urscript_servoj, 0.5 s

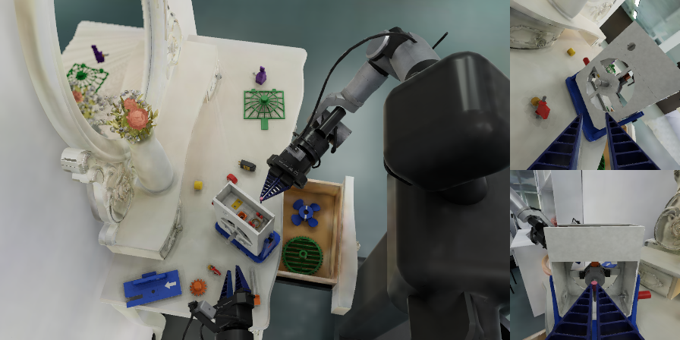R joints -16 -67 62 -92 -26 -49 -77, 325 -143 138, 52 85 1, 85 -52 4, 7. L joints -50 50 -88 -63 20 -55 10, 377 52 91, 23 -96 -14, -64 -26 73, 31. Camera 280 334 1124, 7 -49 -87, -99 -14 0
servoj([-0.2811, -1.1667, 1.0844, -1.6081, -0.4481, -0.8531, -1.3416]) # right
rq_move(238) # right
servoj([-0.8654, 0.8774, -1.5301, -1.1049, 0.3486, -0.9548, 0.1690]) # left
rq_move(178) # left

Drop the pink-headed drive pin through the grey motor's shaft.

servoj([-0.2941, -1.1287, 1.0791, -1.6037, -0.4514, -0.8260, -1.3480]) # right
rq_move(255) # right
rq_move(177) # left
